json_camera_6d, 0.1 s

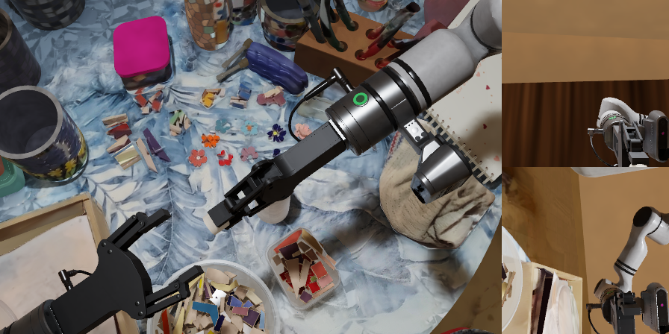R -24 48 523, -81 58 9, -25 -19 -95, 21. L -79 81 524, 82 -57 -6, 53 80 -30, 60. Camera 797, 0 -35 -94
{"right": {"position": [-0.024, 0.048, 0.523], "rotation": [0.533, 0.790, -0.302, -0.251, -0.194, -0.949], "gripper": 0.021}, "left": {"position": [-0.079, 0.081, 0.524], "rotation": [-0.219, -0.211, -0.953, 0.527, 0.796, -0.297], "gripper": 0.060}}

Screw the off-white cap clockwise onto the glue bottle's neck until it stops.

{"right": {"position": [-0.014, 0.034, 0.541], "rotation": [0.532, 0.795, -0.293, -0.426, -0.047, -0.903], "gripper": 0.000}, "left": {"position": [-0.072, 0.077, 0.556], "rotation": [-0.108, -0.284, -0.953, 0.534, 0.792, -0.296], "gripper": 0.062}}
